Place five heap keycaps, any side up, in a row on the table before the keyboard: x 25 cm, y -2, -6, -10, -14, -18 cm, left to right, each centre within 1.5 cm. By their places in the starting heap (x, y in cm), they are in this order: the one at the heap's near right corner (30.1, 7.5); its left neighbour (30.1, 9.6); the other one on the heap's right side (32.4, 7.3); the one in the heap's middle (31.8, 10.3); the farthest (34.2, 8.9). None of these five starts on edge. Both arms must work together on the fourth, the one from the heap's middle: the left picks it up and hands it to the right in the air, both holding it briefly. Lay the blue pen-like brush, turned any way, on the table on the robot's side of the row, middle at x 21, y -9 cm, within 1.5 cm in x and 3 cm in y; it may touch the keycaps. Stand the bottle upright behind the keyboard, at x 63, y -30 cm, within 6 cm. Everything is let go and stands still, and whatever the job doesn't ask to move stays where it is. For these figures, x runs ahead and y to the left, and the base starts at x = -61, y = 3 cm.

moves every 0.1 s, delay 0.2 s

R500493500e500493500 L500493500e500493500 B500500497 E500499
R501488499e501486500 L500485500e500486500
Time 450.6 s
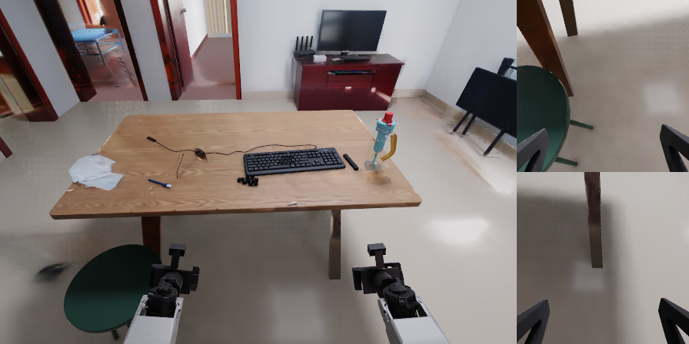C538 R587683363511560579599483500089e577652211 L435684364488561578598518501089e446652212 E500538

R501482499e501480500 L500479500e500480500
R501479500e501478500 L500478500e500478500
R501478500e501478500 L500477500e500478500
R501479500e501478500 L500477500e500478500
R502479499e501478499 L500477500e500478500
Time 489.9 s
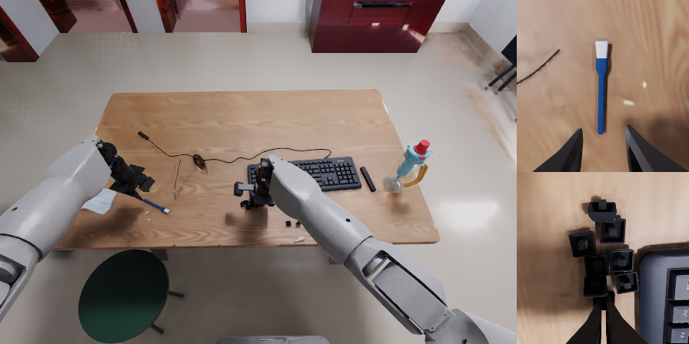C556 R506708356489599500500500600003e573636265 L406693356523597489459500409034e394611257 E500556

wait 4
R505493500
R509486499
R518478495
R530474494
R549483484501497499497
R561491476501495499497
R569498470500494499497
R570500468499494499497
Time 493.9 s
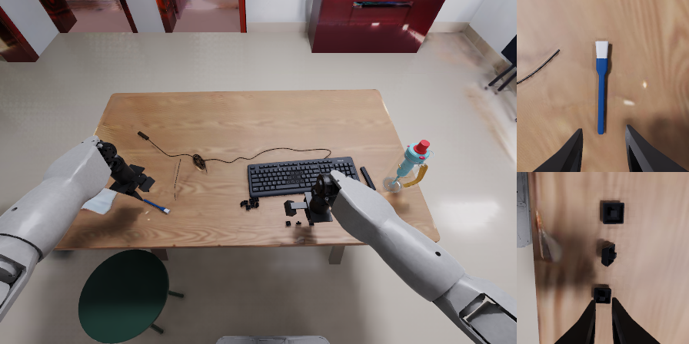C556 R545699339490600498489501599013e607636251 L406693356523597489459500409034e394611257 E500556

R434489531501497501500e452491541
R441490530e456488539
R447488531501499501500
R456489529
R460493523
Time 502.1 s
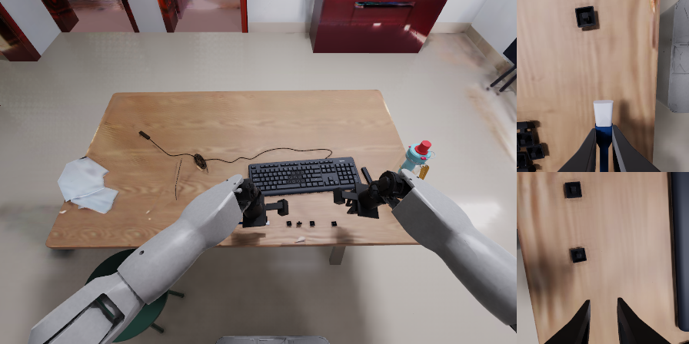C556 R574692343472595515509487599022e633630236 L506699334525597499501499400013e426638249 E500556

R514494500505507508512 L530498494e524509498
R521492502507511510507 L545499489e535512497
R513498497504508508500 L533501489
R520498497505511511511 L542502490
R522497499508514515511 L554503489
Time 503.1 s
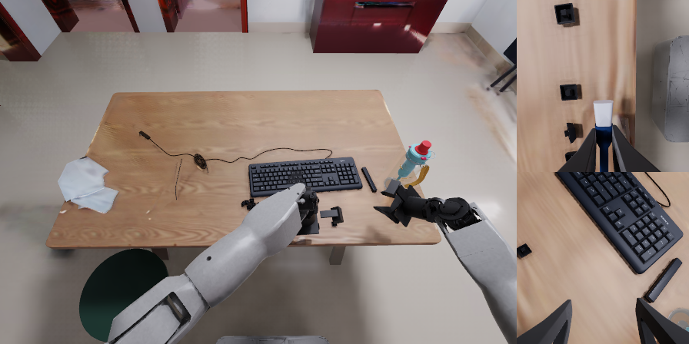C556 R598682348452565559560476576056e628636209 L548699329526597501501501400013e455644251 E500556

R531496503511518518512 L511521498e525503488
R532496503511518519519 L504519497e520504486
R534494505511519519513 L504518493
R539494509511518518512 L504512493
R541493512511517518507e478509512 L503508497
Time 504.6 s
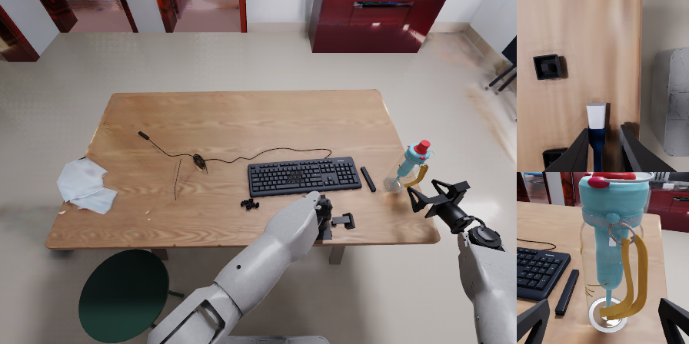C556 R635677357472520594596500529089e608645209 L556708326525597500499500400025e471645245 E500556

R500498501
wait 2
R501501509 L500489500
R501503519 L500479500
R498504532 L488466509
R495500541 L475460516502499500500
R494499539 L452470529502497504500e474496510
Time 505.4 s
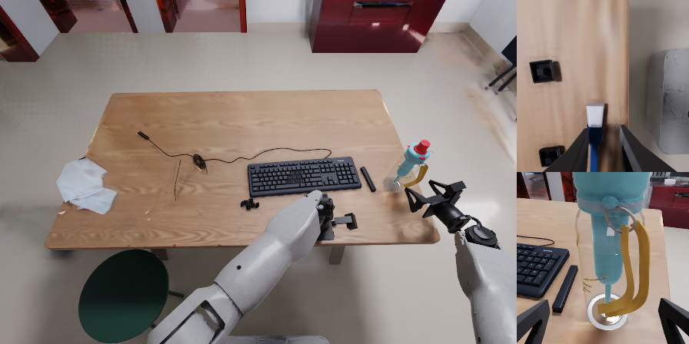C556 R635682362471521593596501529089e608645214 L557703324525597497498497400025e468645247 E500556

R494499534 L435482538502496507500e471494512
R496501524 L431490538502496508492
R496501517 L431492534501497508492
R498501508 L433491535502498507492
R499500503 L434491536502498506500
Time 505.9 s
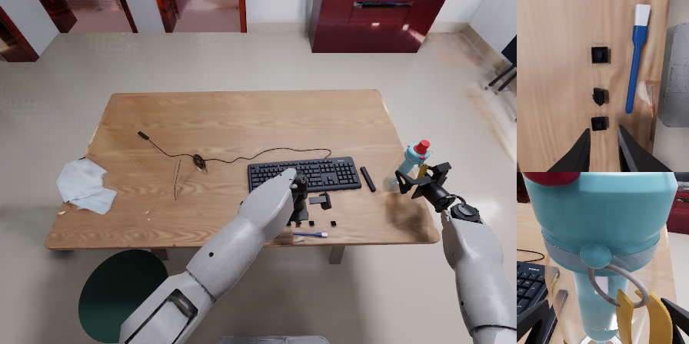C556 R632681377471520594595500530089e608644227 L529695338516599498503498400017e456642252 E500556

R499499501500500500460 L441493532501498504500
R499500501499500500460 L450497526
R500500501500500500460 L463503518
R501500500500501500460 L472507514
R501501500499501500460 L485510508
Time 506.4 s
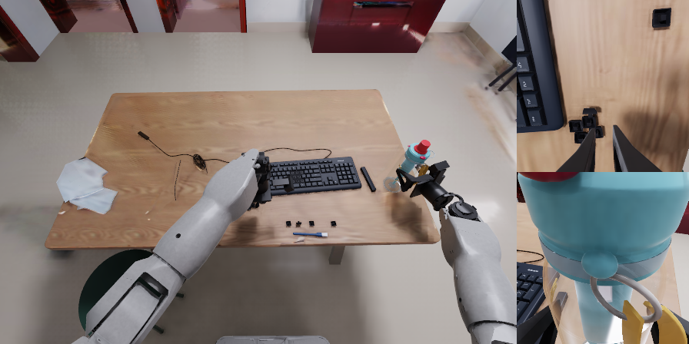C556 R632681377470520593595500530069e608644229 L503693352510599500505500400014e445639257 E500556

R500501500499500500460 L494511503
L499508502
L502506501e497497502
L502503500e496497502
hold
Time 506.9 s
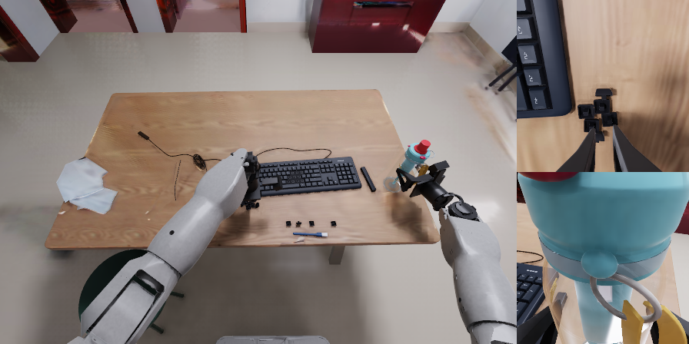C556 R632681378471520594595500530069e607644229 L500698354511599500506500400014e443638258 E500556

L496497504
L496496505
L497497504
L497497503
L498498501
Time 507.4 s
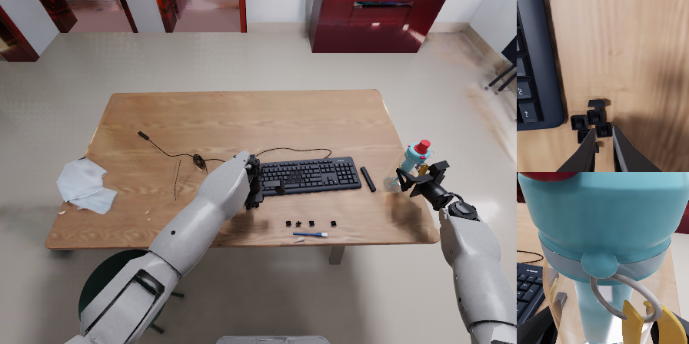C556 R632681378471520594595500530069e607644229 L500699353510599500504499400014e443638258 E500556

hold
hold
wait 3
R500492500 L498502502
R500486500 L494504505
R500475500 L495507504
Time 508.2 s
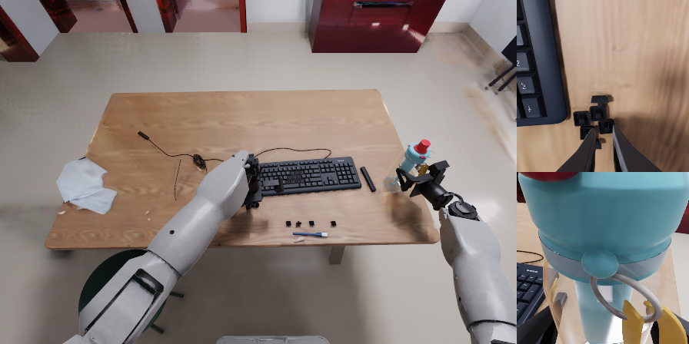C556 R632681378471520593595500530069e607644229 L500699353510599500505500400014e442638258 E500556

R499465501 L497508502
R492456514504501500490 L500507499
R488450527506502500490 L502506498
R479450546508504500490 L503503498
R471452557510505501490 L503501498
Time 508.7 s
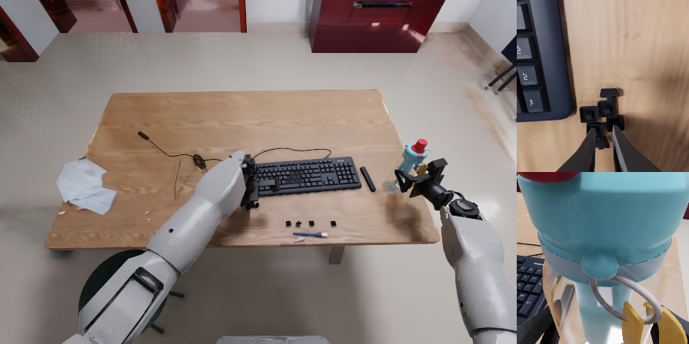C556 R629680377473530592596502527069e606644229 L497702355509600501506500400014e442637259 E500556

R467459562509507501490 L503501498
R465466560508507502490 L502501499
R467470558508507502490 L502500499e496497502
R470468558508507502490 L502500499e495497502
R470464559509506501490
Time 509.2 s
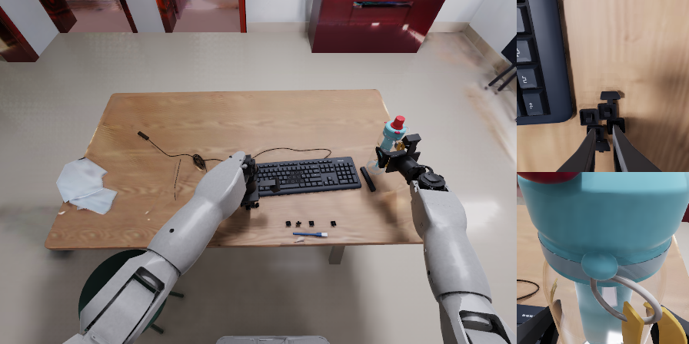C556 R614677400484529594599501516069e596642245 L498702355511599500506500400014e443637259 E500556

R473460560510507501490 L497499501
R476465556510505501490
R475472550509502502490
R483484537508501501490
R491492527507501501490
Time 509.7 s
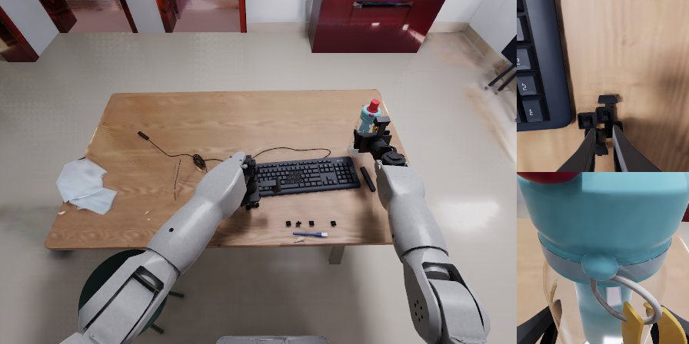C556 R601678421492528596600500508069e584636265 L498702355510599500505500400014e442637259 E500556

R498493518507500501490
R503497512505501501490
R503500507504501501490
R502501504503500501490
R503502503
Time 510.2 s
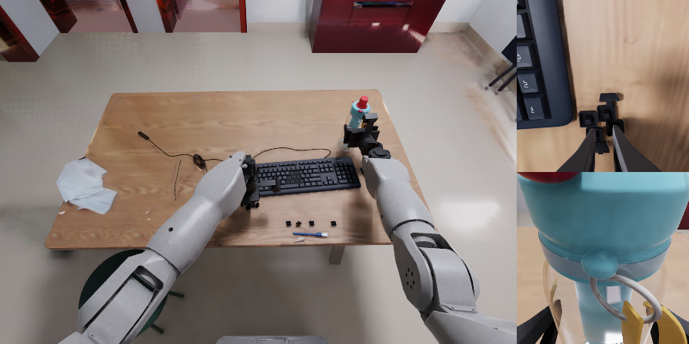C556 R597681428492521597600500508069e581629276 L498702355510599500505500400014e442637259 E500556

R503503501
R502499501
hold
R502499500501501501522
R501499500501501501522
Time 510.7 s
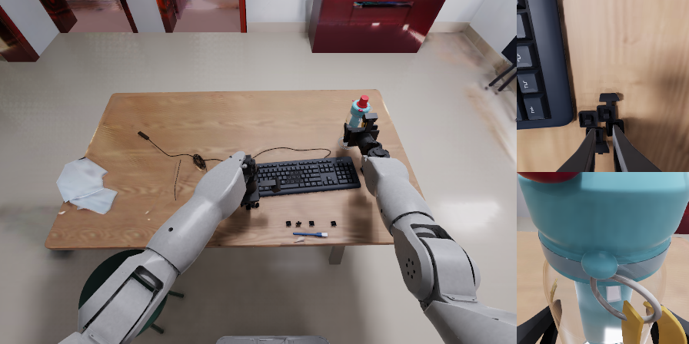C556 R598681430492520598600500508069e581626279 L498702355510599500505500400014e442637259 E500556

R501498499500501501520
R501495501
R501495501
R500495502
R501496501
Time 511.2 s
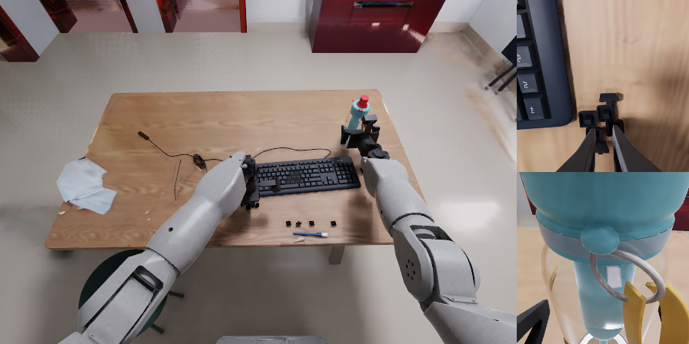C556 R598683429492521597600500508089e581627278 L498702355510599500505500400014e442637259 E500556

R501497501
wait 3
R501497490 L501504499501501500500
R501495480 L501510498
R502496470 L501513496
R501507471 L502510495
R502505468 L503508496
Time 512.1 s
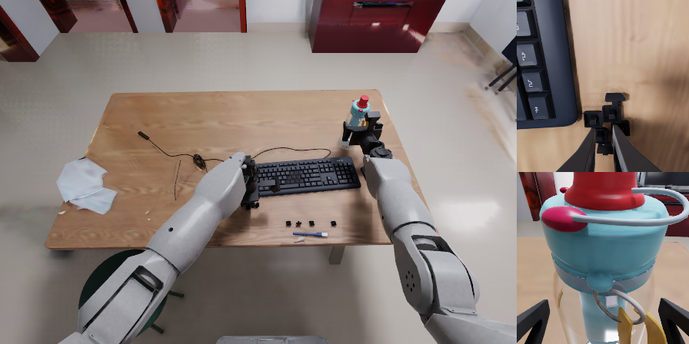C556 R598677425493519598600501507089e582632271 L496704356510600502505502400014e442637259 E500556

R502501478 L505504498
R503492474 L504503499
R504490467 L503504498
R504490466 L503503498
R503503468 L503502498
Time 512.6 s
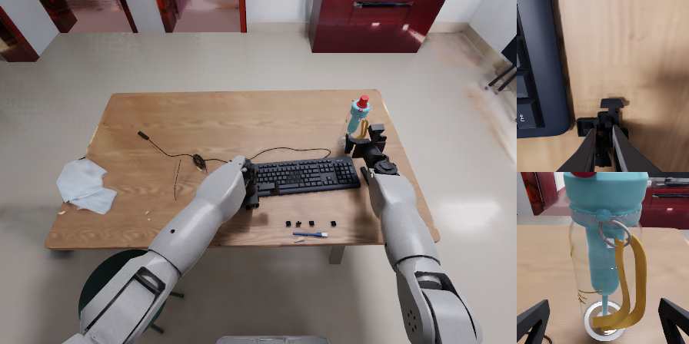C556 R598675412493518598600501507089e582641255 L497707355510600502505501400014e443638259 E500556

R501506481 L503501498499501500486
R500500494 L503500498499501500486
R500496501 L503500498
R500494503 L502501498
R501496502 L502500498
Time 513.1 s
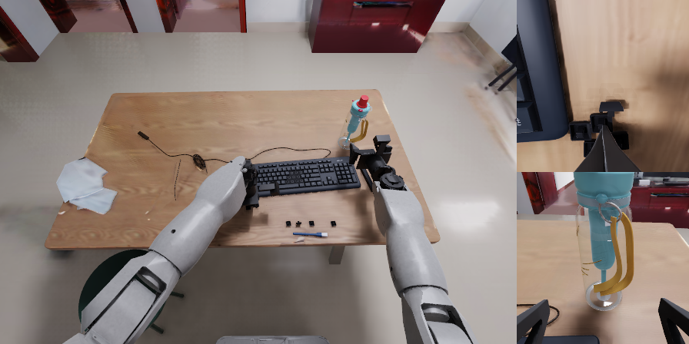C556 R599678403493521597600501507089e583645245 L497707355510600501505501400000e443638259 E500556

R501498501
hold
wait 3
L500489499500500500514
L500478499500500500510
L501474502501500500512
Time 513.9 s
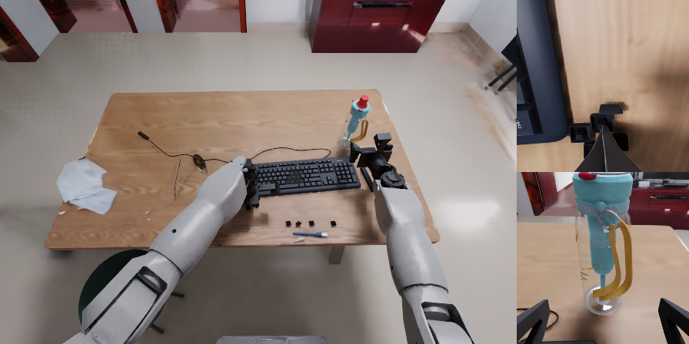C556 R600678403493521598600501507089e583645245 L498707354510600500504500400001e443638259 E500556

L497475505
L496483505
L498490505
L499495504
L499495503
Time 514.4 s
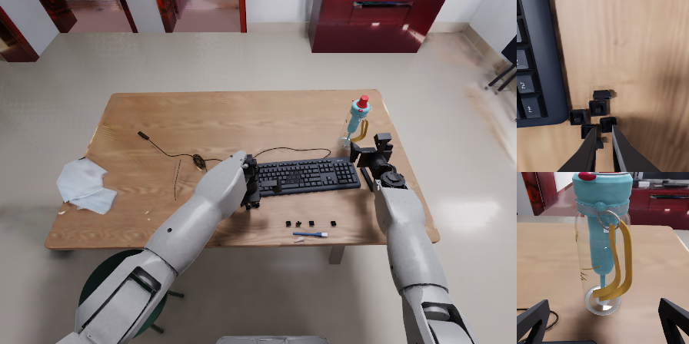C556 R600677403493521598600501507089e583645245 L498700354510600500504499400013e441637259 E500556

L499495503
L499495503
L499495503
L499497503
L499498502
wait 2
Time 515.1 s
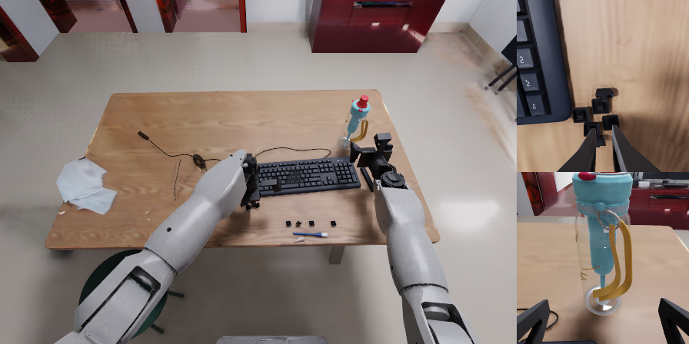C556 R600677403493521598600501507089e583645245 L498699354510600500504500400013e441637259 E500556

hold
L500505500
L500512500500499499500
L500516498
L501519495
L503516495
L503513497
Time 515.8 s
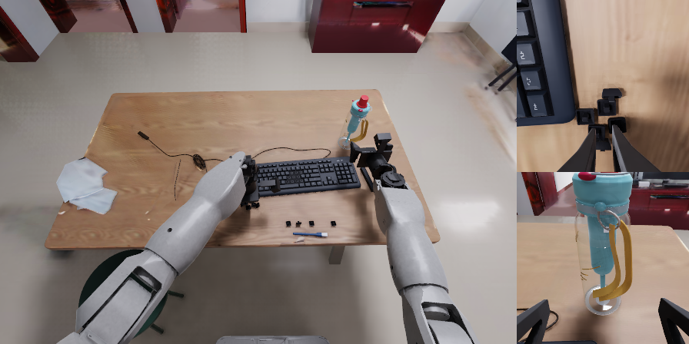C556 R600677403493521598600501507089e583645245 L497703355509600502505501400013e441637259 E500556

L503509498
L503508498
L502505498
L502503497
L502502498499500499487
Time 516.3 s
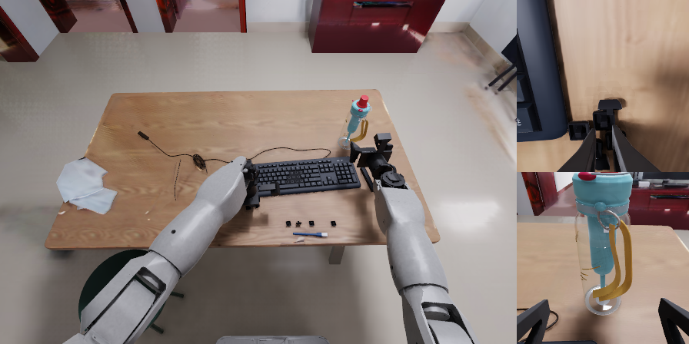C556 R600677403493521598600501507089e583645245 L497707355509600502505501400013e443638258 E500556

L502502498499500499487
L502502498
L502502497
L502502498
hold
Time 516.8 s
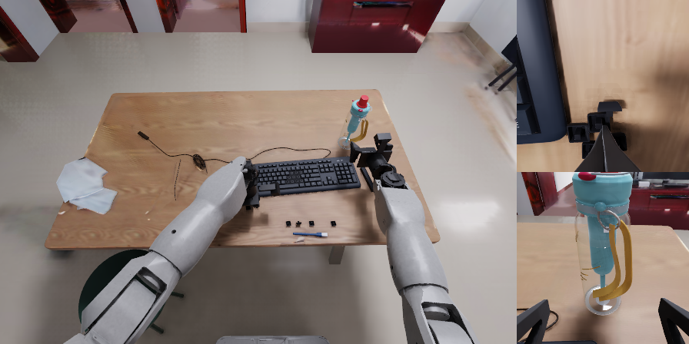C556 R600677403493521598600501507089e583645245 L498708354510599501505501400000e443638258 E500556

hold
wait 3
L500492500500500500514
L500486501500500500508
L502484503500500500513
L502485506501500501506
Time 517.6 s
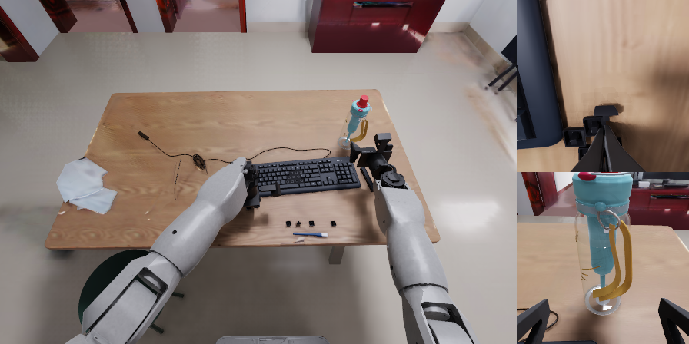C556 R600677403493521598600501507089e583645245 L499707353511599500505499400009e443638259 E500556

L501492506
L501498504
L500503502
L499504501
L500502500
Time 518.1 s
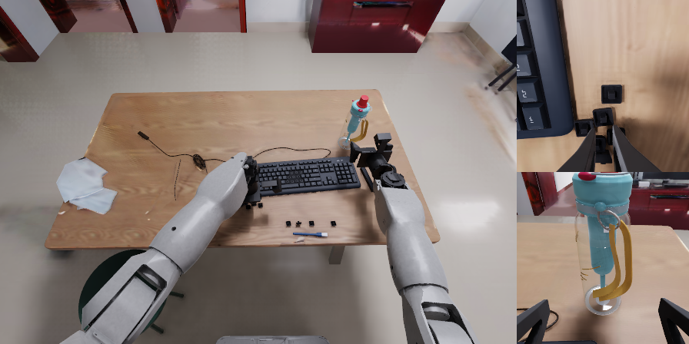C556 R600677403493521598600501507089e583645245 L499704356510599501505500400014e443637260 E500556

hold
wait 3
L501503500
L502507499
L502507499
L501506498
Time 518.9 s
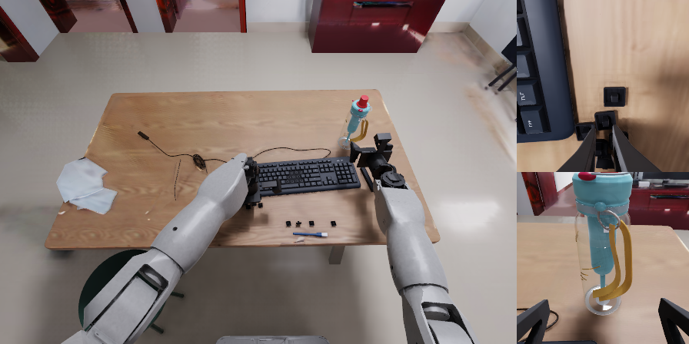C556 R600677403493521598600501507089e583645245 L499706356510599501506501400014e444637260 E500556

L500503499
hold
hold
hold
L500501499
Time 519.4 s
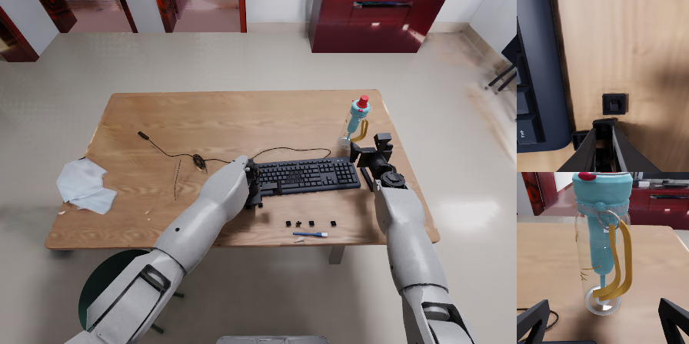C556 R600677403493521598600501507089e583645245 L499708356510599501505501400014e445638260 E500556

L500502499
hold
L500502500
hold
hold
L499501500500500500486
L499501499500500500486
L499501499
L499501499
L499501499
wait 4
R492499493501497500500 L499493498
R484499486501494500500 L500485497
R473499475502487501500 L502473496500501492496
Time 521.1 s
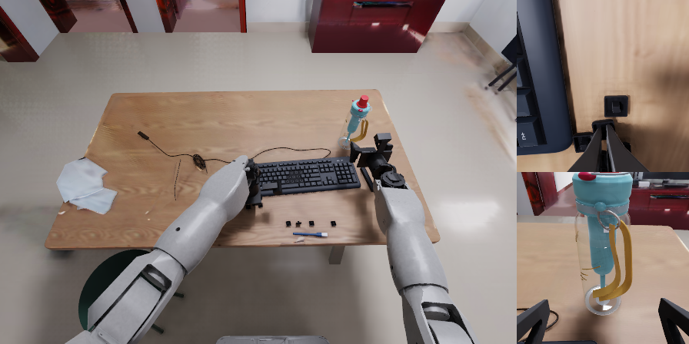C556 R599677403492520598600501508089e584646243 L499708356511599501505501400004e445638259 E500556

R465505466501482502500 L503462499501501485496
R462507460501477502492 L502462499501501478496
R463505460502475502492 L500468499501501475496
R467502463503474502484 L504476494501501473496
R469501466503474502490 L507480490501502474496
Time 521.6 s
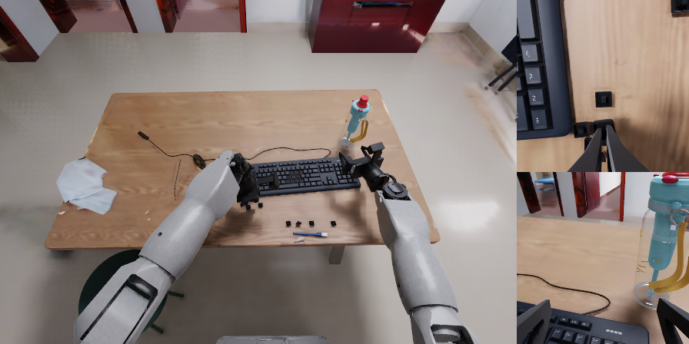C556 R581677388459516590591504541081e588647235 L501695355538593501504499400004e441639254 E500556

R470501469503474502485 L510481489501502473497
R470500470503474502490 L512480490501501473496
R470502470503474502484 L514481490502501473497
R470500471503474502490 L514484489501502473497
R469498472503474502485 L514487487500502473496
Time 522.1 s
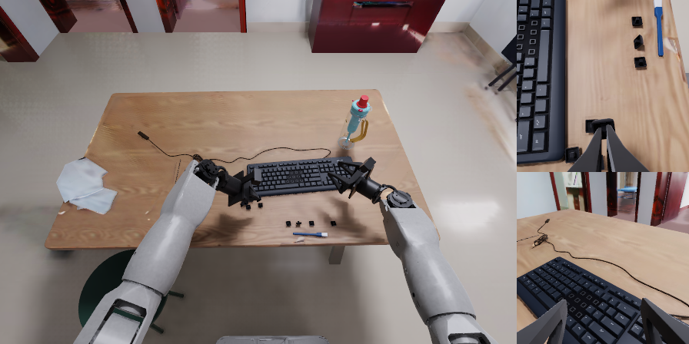C556 R563677370421508561561504579055e596646233 L504687350576565501502499400004e441643244 E500556

R468498472503474503490 L515487487500501473496
R465498469503475503485 L517486488501501473497
R462499467503475503491 L519486487501502473497e517503495
R463499467503478503500 L523486489501502474497e518502499
R466500470502483502500 L523487492501501476497
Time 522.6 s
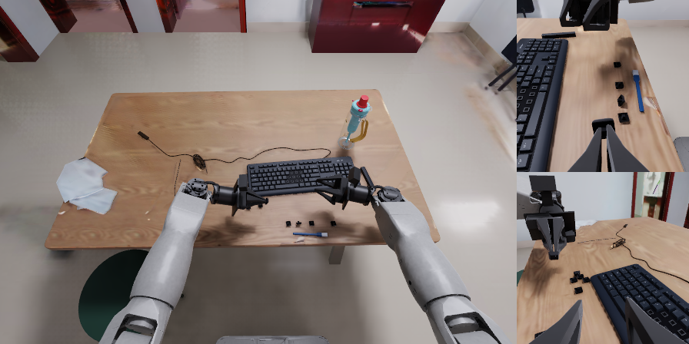C556 R546677353402502517517502598029e598644239 L511682344598521500501499400004e449647239 E500556

R470498476502489502500 L524490496501501486497
R474500479501494501500e503500493 L524492499501501495497
R477498488e505499495 L512491503e496498504
R482501493 L502491505e490497504
R490501500 L495491505
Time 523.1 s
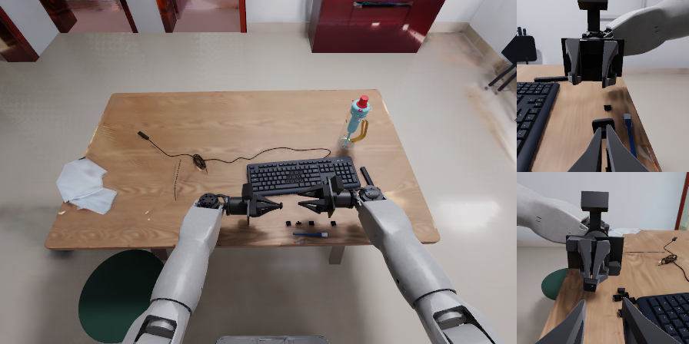C556 R530676342400499498498499600029e596644240 L522681340600500500500498400004e456648238 E500556

R489501500 L495491505
R489500499 L498492504
R490500498 L498492504
R492500498e502498502 L499492504e492497503
R496500499e504498502 L499494503e492498503
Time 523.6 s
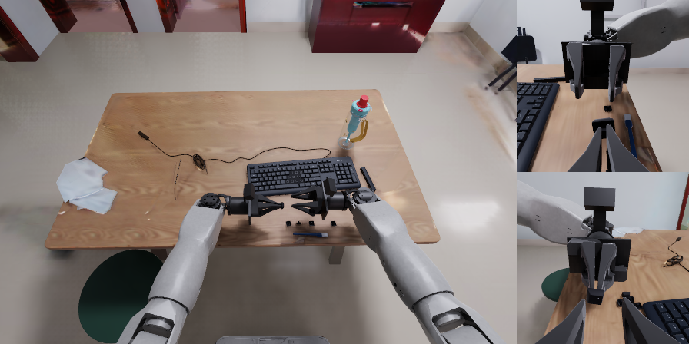C556 R528677342400500500500499600029e596645240 L521681340600501499499498400004e454647239 E500556

L497497501
R503498502 L501499499
R502498502 L502499498
L502499499
hold
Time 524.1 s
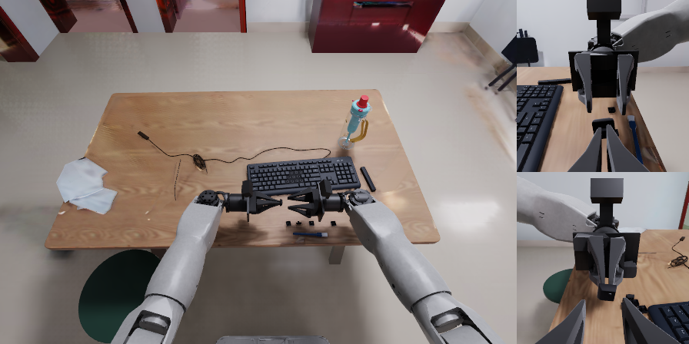C556 R526678341400500499499500600029e596645240 L520679342600501499499500400004e452647239 E500556

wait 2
R493501501
R486502502
R484502502
R484501500
R487501499
R491500500
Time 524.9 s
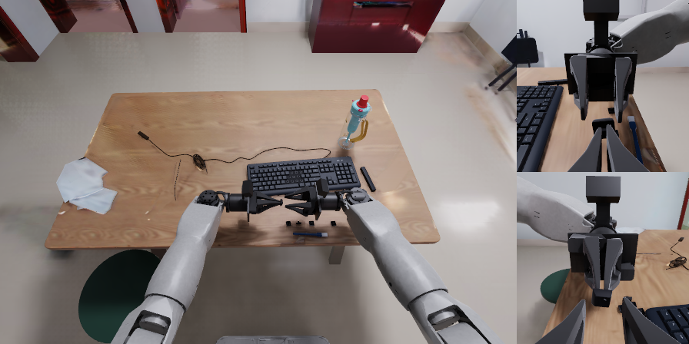C556 R522678342400500500500499600029e594645241 L520679342600500499499500400004e452647239 E500556

R495500500
R497500500
R498500499500500500470
R498500499500500500470
R498500500500500500484
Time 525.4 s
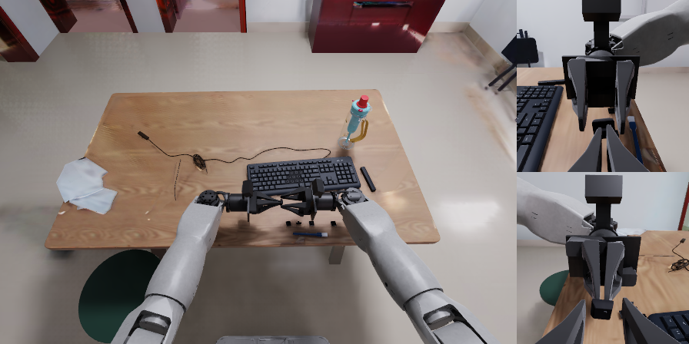C556 R521678342400500499499499600017e593645241 L520679342600500500500500400004e452647239 E500556

R498500500500500500484
R499500500500500500484
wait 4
L500499499500500500514
L500499500500500500506
hold
R500498499
R500498499
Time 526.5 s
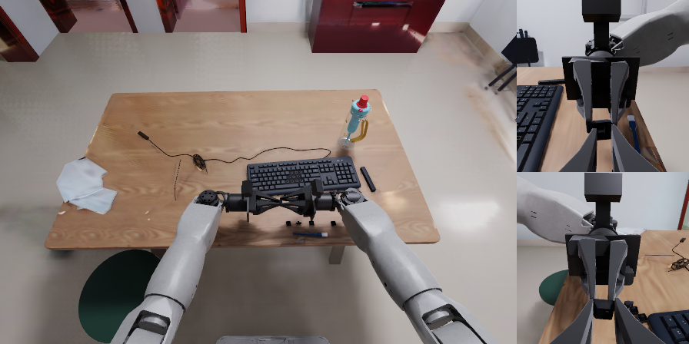C556 R520679342400500500500499600017e593645241 L520679342600501499499500400009e452647239 E500556

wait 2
L491498500
L482497500
R511499501 L469496500500500500507
R521499501500500499490 L457497500500500501507
R533502499500500488490 L449496501500499501519e464493499
R543506500500501477490 L448495500500500501515e460491500
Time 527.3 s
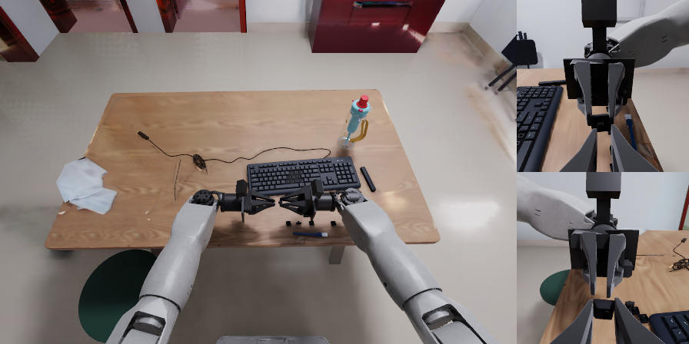C556 R521678342400500499499499600017e596644240 L512677342600500499499500400015e447646239 E500556

R545508499501501471490 L451497499500501502518
R540511496500500471490 L459498500500500502511
R532511494500499472490 L472497501500500500507
R528512494500500472490 L479499500e478491503
R527512495500500472490 L488501500e479491503
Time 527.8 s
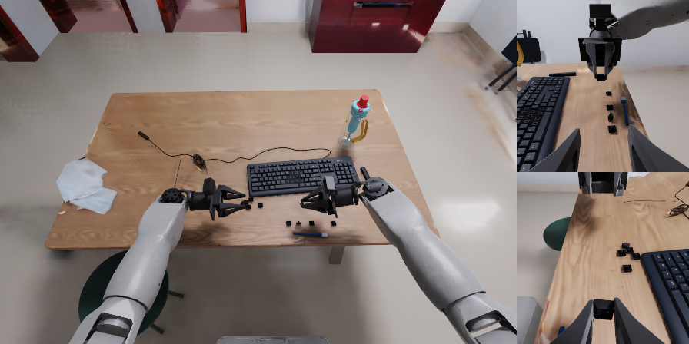C556 R540684341410544499500500600017e612639238 L491675341600500499499500400039e434643239 E500556

R529511496501500472490 L490502502
R531514497501500472490 L492500503
R532514499501500472490 L497499502
R529521499501500476490 L498500501e489495502
R525527499501500480490 Le487494502
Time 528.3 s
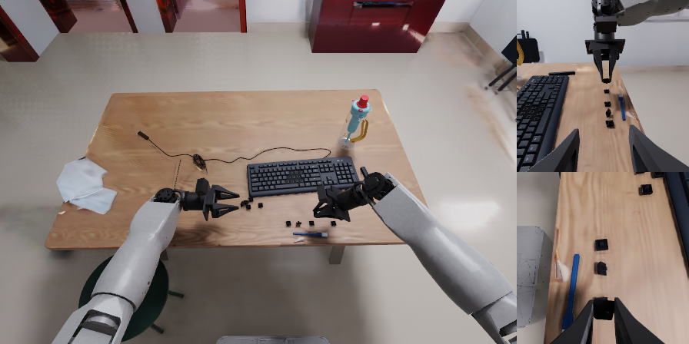C556 R552694337442582498500502600017e623634238 L489675341600500498498500400040e429641239 E500556

R516527500500501489490 L495501501
R508525500500501497490 L496499502
R502518502
R499514500 L502500498
R497510499 Le488493502
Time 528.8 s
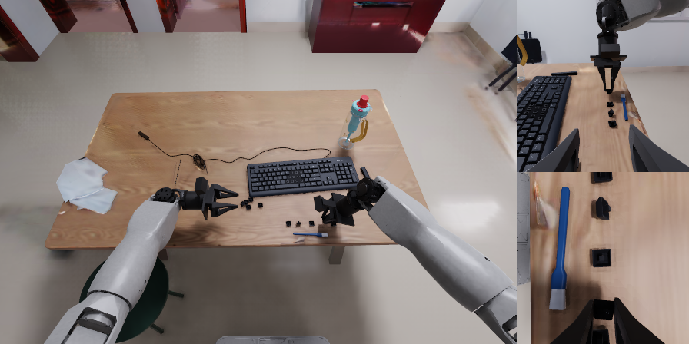C556 R560706338458591500500500600017e625633240 L488675342600500499499500400040e426640240 E500556

R498507500 Le487493502
R500505500 L497499501
R500502500 L498498503
L502499500
L502500499
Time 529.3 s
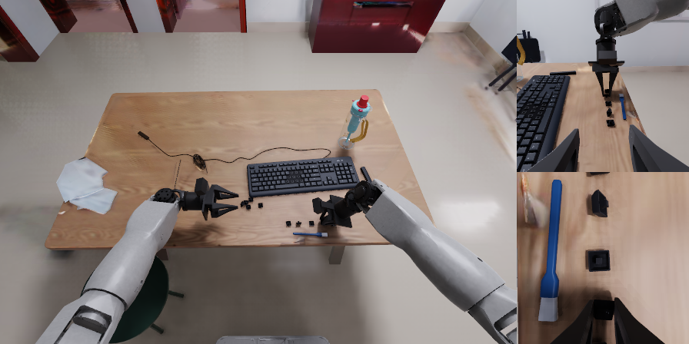C556 R558708338457590500500500600017e623634241 L488675342600500499499500400040e424639241 E500556

hold
hold
hold
hold
hold
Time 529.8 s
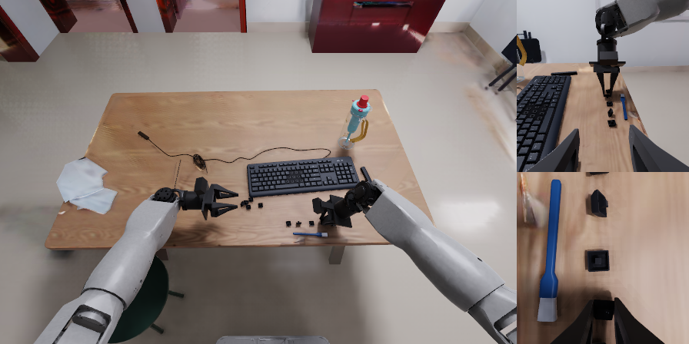C556 R558708338457590500500500600017e623634241 L488675342600500499499500400040e423639241 E500556

R500499500500500500514
R501499500500500499511
R501499500500500499510
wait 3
R504490500
R507481500
R507466499500499501510
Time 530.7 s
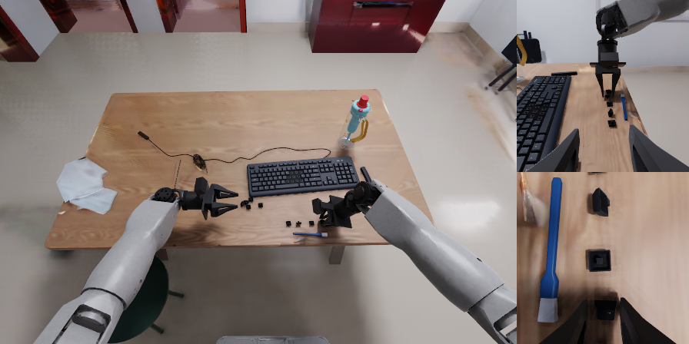C556 R558708338458591500500500600026e624633240 L488675342600500499499500400040e423639241 E500556

R511455501500500500510
R509453501500500499521
R503456500500500500517
R500466500500500500518
R500472501501500500510
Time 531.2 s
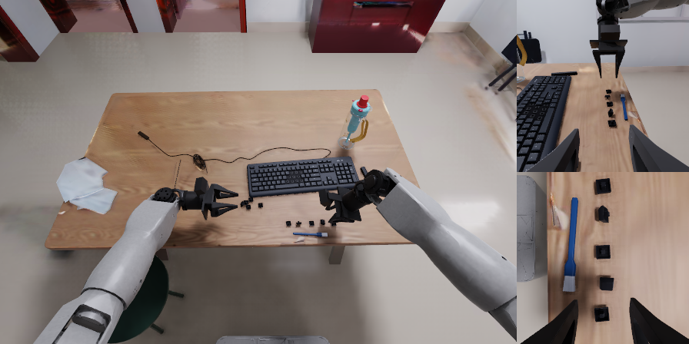C556 R561690336458591499500501600049e630629240 L488675342600500499499500400040e423639241 E500556

R501484501500500500506
R502493500
R501498500
hold
hold
